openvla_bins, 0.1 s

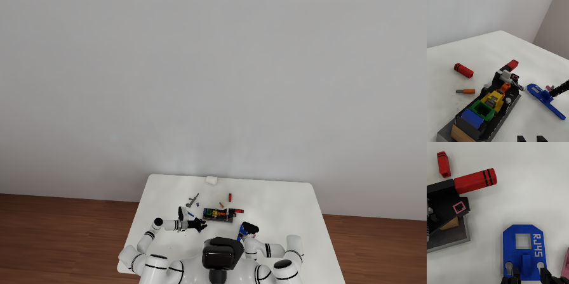R 207 630 1161, 7 30 95, 93 33 -17, 31. L -60 554 1164, 79 25 56, 39 50 -77, 20. Camera 1338, 0 -66 -75

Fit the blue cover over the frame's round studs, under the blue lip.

128 129 131 128 128 128 131 128 128 128 128 128 128 82
